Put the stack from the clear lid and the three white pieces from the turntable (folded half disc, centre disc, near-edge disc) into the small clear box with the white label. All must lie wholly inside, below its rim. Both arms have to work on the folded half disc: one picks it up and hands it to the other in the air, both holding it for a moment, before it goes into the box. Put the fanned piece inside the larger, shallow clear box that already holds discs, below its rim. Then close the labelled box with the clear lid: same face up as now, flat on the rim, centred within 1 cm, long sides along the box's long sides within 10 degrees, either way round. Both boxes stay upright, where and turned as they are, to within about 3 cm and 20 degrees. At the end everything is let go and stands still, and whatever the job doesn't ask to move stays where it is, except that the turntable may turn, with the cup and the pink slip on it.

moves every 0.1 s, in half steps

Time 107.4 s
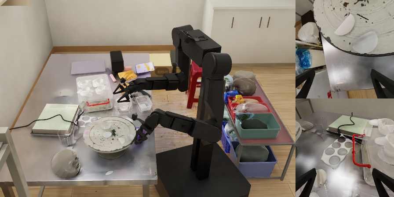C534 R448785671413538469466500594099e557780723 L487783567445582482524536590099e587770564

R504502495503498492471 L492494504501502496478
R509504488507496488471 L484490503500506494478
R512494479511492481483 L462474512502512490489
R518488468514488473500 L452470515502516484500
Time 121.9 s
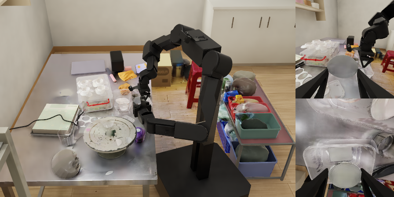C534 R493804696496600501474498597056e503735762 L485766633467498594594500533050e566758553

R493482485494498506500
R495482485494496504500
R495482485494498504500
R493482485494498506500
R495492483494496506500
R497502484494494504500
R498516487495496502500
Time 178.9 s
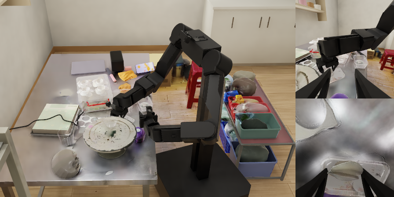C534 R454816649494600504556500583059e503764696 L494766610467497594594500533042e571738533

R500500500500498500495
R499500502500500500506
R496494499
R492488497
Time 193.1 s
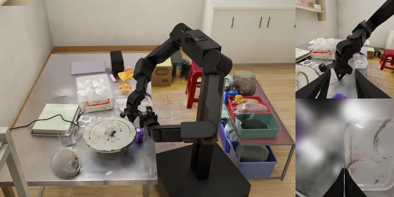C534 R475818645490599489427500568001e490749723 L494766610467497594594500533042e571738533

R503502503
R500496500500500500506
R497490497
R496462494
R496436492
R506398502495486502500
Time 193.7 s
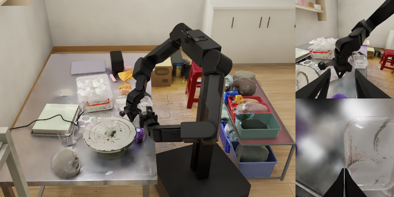C534 R475815646492599492428499569001e489748723 L494766610467497594594500533042e571738533

R515376523494476504500
R533408574494460506500
R558448604492442504500e503420628
R578478632498438499500e521414637
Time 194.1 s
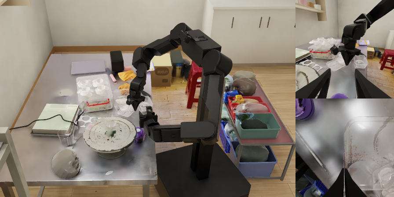C534 R483801662495599488409500542001e487734742 L494766610467497594594500533042e571738533

R572478632499438502500
R567472620497440503500
R569476621497440501500
R566480617497444501500
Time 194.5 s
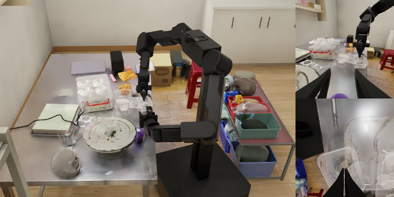C534 R496799687500599486400500499001e494718764 L494766610467497594594500533042e571738533

R558482610499448502500
R547494576499462502500
R531506545497476501500
R521512512496486499500
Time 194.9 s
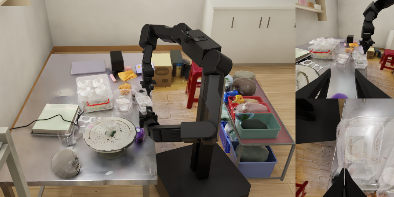C534 R503800701503599485403499475001e500709772 L494766610467497594594500533042e571738533

R512518507
R503512503
R503504499
R504498495
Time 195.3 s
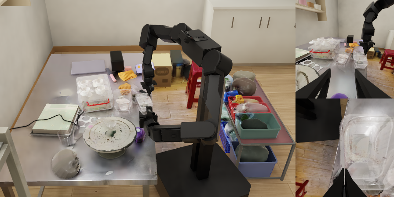C534 R503802702504599486403500475001e500709772 L494766610467497594594500533042e571738533

R504498495
R504498495
R504498495
R504498495
R504498495
R504498495
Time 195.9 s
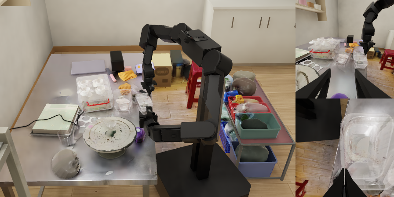C534 R504803703503599486403500474001e500709772 L494766610467497594594500533042e571738533

R503496492
R505496493
R503496492
R502496494
R506502494
R509506493499502502500
R512504491
R515506488
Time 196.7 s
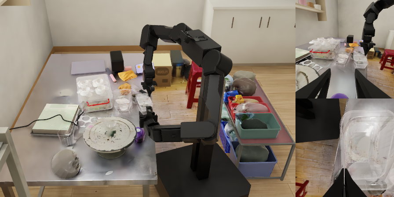C534 R504804703502599487403499477001e501710772 L494766610467497594594500533042e571738533

R512508485
R514512486
R510512489
R505510491
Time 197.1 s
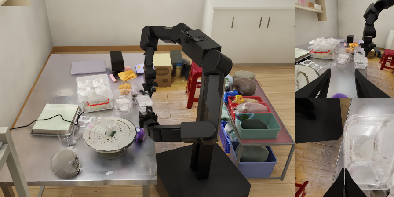C534 R505805702502599486403499476001e500712772 L494766610467497594594500533042e571738533

R502508494
R502504494
R502504494
R502502494
R502502494
R502502494
R503502492
R502502494
R502502494
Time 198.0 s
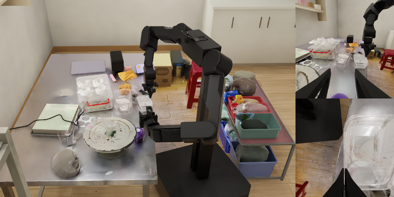C534 R505806702502599486403499475001e500712771 L494766610467497594594500533042e571738533

R501502496
R501502496
R501502496
R501502496
R501502496
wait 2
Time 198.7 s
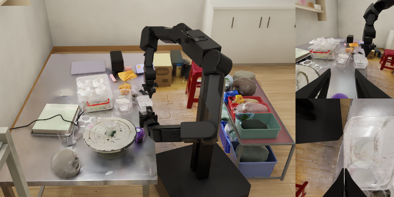C534 R506806701503599486403499475001e500712771 L494766610467497594594500533042e571738533

hold
hold
R500500500500500500519
R500500500500500500519
R500500500500500500513
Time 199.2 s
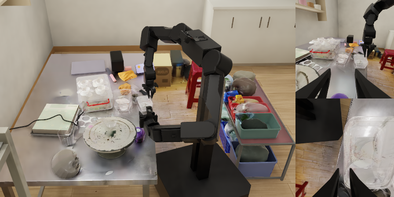C534 R506806701503599486403499475018e500713771 L494766610467497594594500533042e571738533

hold
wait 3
R499496496
R497492490
R497462484
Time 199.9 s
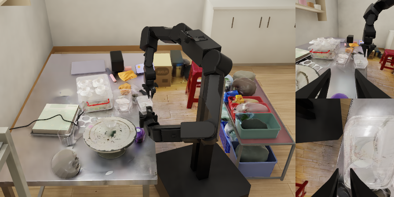C534 R506806702503599488403500475019e500712771 L494766610467497594594500533042e571738533

R495432479
R491402478493500502500
R489390490494500504500
R489410502496500505500
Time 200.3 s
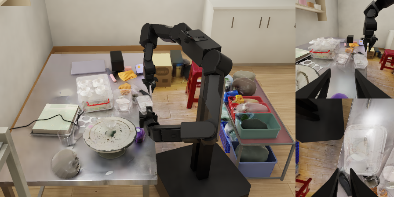C534 R506792699505599487403502475019e500707773 L494766610467497594594500533042e571738533

R492430497494500504500
R495458496
R494474500
R496482501
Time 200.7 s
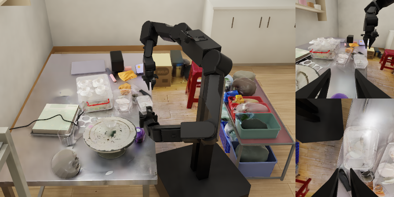C534 R506787699505599486403501475019e501704775 L494766610467497594594500533042e571738533

R495482502
R495482502
R495482502
R496482501
R495482502
R496486501
R496488501
R496488501
R496488501
R496488501
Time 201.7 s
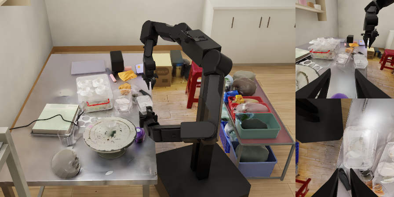C534 R506787699504599486403501475019e502703775 L494766610467497594594500533042e571738533

R496488501
R498492499
R501496498
hold
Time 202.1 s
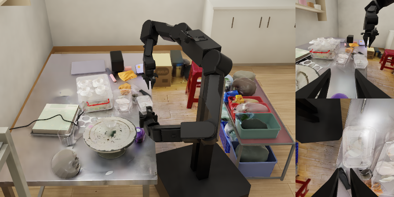C534 R505785699504599485403500475019e502702775 L494766610467497594594500533042e571738533

hold
hold
hold
hold
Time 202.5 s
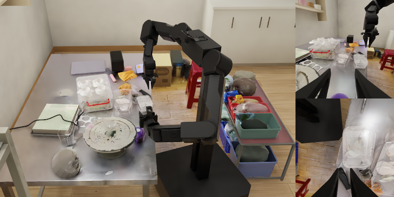C534 R505785699504599485403500475019e502702775 L494766610467497594594500533042e571738533

hold
hold
hold
hold
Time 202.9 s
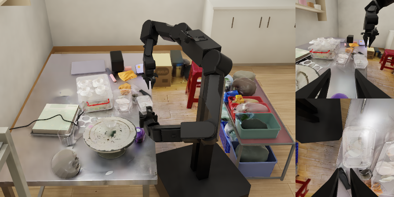C534 R505785699504599485403500475019e502702775 L494766610467497594594500533042e571738533

hold
hold
hold
hold
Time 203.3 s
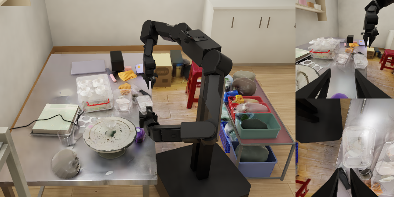C534 R505785699504599485403500475019e502702775 L494766610467497594594500533042e571738533

done
